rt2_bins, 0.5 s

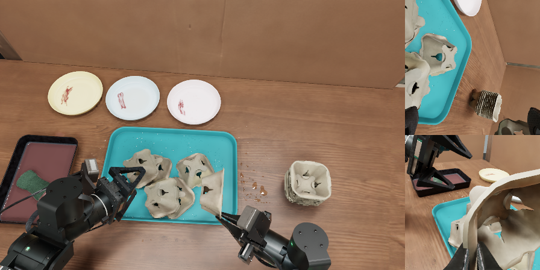R 192 -86 224, 48 85 -21, 88 -47 8, 8. L 261 114 203, 70 -56 -45, 30 -34 89, 86. Camera 51 -42 847, 47 2 -88, 7 -100 2

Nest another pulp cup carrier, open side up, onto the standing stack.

0 139 98 125 88 118 101 255 154 155 105 158 165 112 22
